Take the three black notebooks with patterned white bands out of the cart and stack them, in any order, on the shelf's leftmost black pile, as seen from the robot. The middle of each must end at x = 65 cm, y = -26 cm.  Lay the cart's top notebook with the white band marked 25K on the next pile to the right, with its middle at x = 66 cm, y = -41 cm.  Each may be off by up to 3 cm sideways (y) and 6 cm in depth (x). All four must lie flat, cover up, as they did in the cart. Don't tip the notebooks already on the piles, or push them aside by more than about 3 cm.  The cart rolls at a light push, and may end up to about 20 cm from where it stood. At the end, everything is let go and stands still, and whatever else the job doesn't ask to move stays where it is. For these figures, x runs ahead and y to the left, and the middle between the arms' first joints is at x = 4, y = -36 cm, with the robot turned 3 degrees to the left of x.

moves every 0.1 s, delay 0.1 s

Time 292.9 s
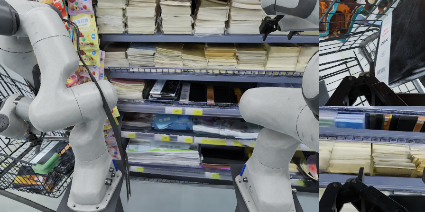C536 R607580464506586551400502508087e577541315 L332696466486577562538562432059e393542436

L506491498500522517492
L506491497501521517485
L505492498501521517491
L504492499500521517484
L504492500498520517490
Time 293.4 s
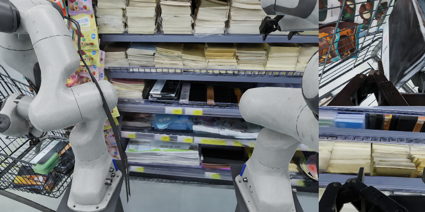C536 R607580464506586551400502508087e577541315 L335693468487574566505567426040e395539435

L503493499497520518461
L502494499497519518468
L499496496498513513471
L497498493499507507482
L495499493500503504488
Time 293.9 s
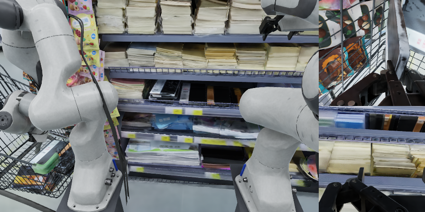C536 R607580464506586551400502508087e577541315 L338691470488574566477563425012e397538435

L494499495500501502488
L494498496501501502488
L494498496
L494499496
L495500496
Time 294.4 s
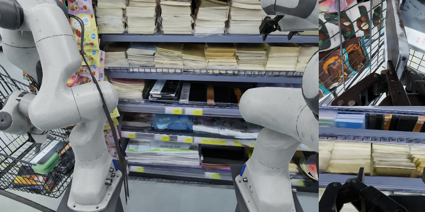C536 R607580464506586551400502508087e577541315 L337690469488574566475562426012e398538435

L497501497
L499502498
L500502499
L500502500
L500502500
L500502500
L500502500
L500502500
L499502500
hold
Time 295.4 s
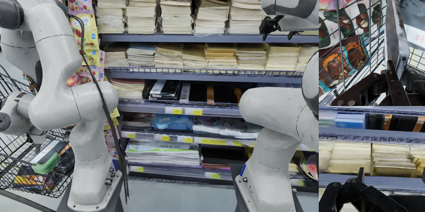C536 R607580464506586551400502508087e577541315 L337690468487574567475563426012e398538435

hold
hold
hold
hold
hold
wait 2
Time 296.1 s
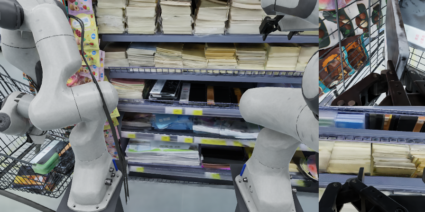C536 R607580464506586551400502508087e577541315 L336691469487574566475562426012e398538435

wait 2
L497492494497500500490
L494485489494500502490
L488469482490500504490
L485454478487500505490
L481448482492507507490
L477447485498514508490
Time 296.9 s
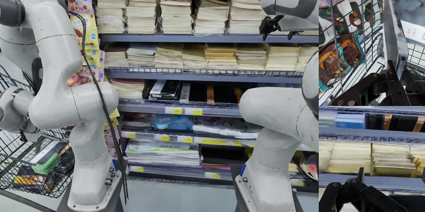C536 R607580464506586551400502508087e577541315 L332683464488580559469554422012e400534432

L477452486504519508490
L477455489506522508490
L478456493508524508490
L478456495509526508490
L481455495509527508490
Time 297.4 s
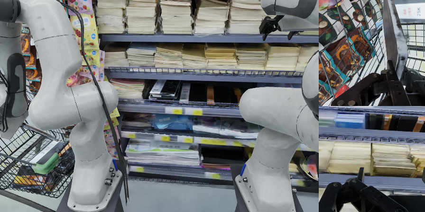C536 R607580464506586551400502508087e577541315 L323668459500577564444553436012e400528422

L482455495509527508490
L486454493508527508490
L489454493507527508490
L493453493506527507490
L497453492506528507490
